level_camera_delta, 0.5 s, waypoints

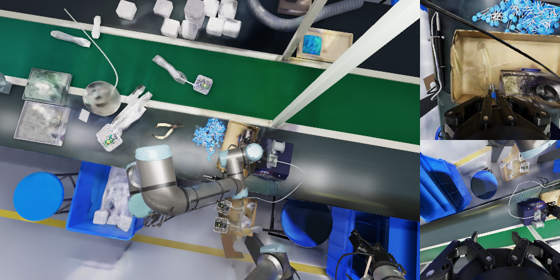R 575 910 -214, 24 87 42, -87 -1 49, 88. L 204 1304 113, 5 100 -1, 24 0 97, 12. Camera 1338, 0 99 17, 100 0 0

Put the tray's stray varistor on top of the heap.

R500500500500500500501 L502466500500500499488
